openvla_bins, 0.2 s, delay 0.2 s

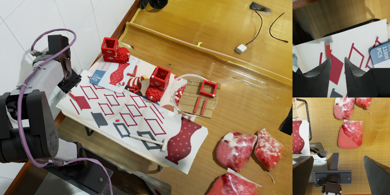R 355 82 510, 22 -1 97, 89 42 -20, 87. L -282 -41 848, -29 9 95, 68 -68 27, 23. Camera 800, 1 -45 -89

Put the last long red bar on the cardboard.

128 128 128 128 128 128 255 127 132 130 125 127 126 67
